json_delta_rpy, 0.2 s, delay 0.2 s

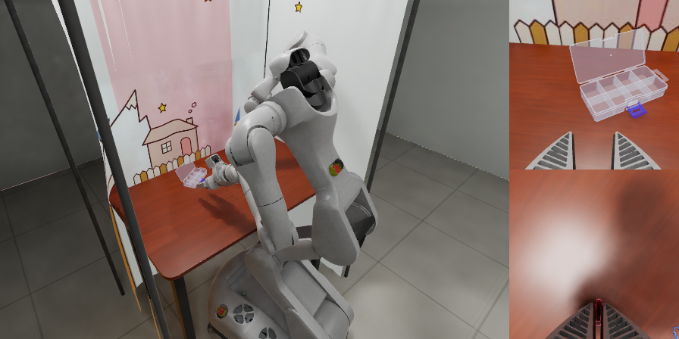R 382 -301 14, 0 0 -100, -91 -41 0, 5. L 420 27 68, 78 -10 -62, -12 -99 0, 37. Base. Camera -452 791 923, 50 -66 -56, -80 -60 0

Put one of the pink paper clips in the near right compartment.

{"right": {"position": {"x": 0.5, "y": -0.2, "z": 1.0}, "grip": 0.01}, "left": {"grip": 0.32}}
